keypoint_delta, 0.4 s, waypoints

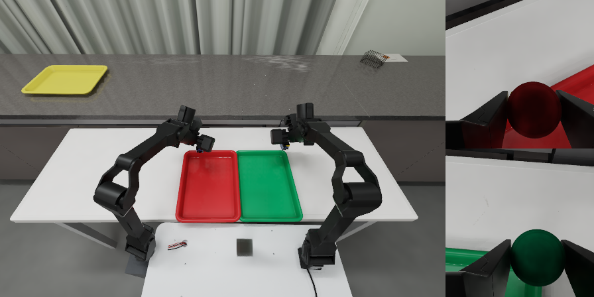R 285 648 573, -5 80 60, 100 0 9, 34. L -110 652 561, 26 79 55, 90 0 -43, 33. Camera 775, 0 79 62, 100 0 0

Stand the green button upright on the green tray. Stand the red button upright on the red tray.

R459502423517498500449498499 L503501438479499508540499482
